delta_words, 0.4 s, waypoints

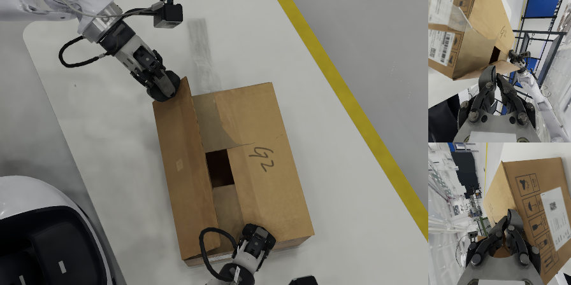R 85 873 127, 44 49 76, -25 87 -42, 0. L -77 805 360, 69 46 -56, 35 -89 -29, 0. Camera 1052, 0 95 31, 100 0 0

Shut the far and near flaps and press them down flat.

R left 2 up 7 near 4 tipnear 1 tipleft 1 open 13 L right 40 down 30 away 5 tipaway 1 cw 1 tipleft 2
